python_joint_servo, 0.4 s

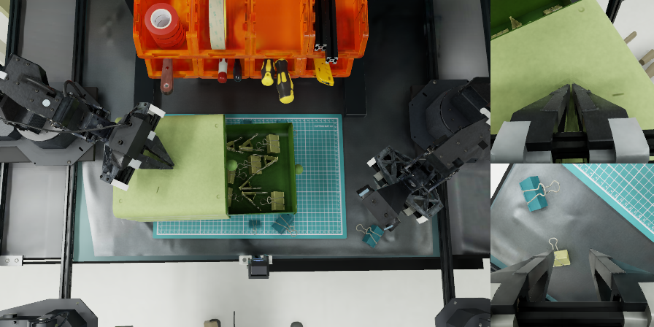R joints 41 -19 44 3 55 2, -182 -274 124, -15 11 -98, 79 61 -6, 34. L joints -24 -33 43 0 32 -1, -137 165 237, -31 -68 -67, -91 41 0, 0. Camera -275 24 1008, 18 0 -98, -1 -100 0
right.servo_j([0.715, -0.338, 0.761, 0.055, 0.956, 0.042])
right.gripper.move(0.034)
left.servo_j([-0.425, -0.574, 0.753, 0.005, 0.563, -0.016])
left.gripper.move(0.000)

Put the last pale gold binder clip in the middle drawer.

right.servo_j([0.958, -0.352, 0.995, -0.029, 0.744, 0.146])
right.gripper.move(0.035)
left.servo_j([-0.425, -0.566, 0.764, 0.008, 0.575, -0.018])
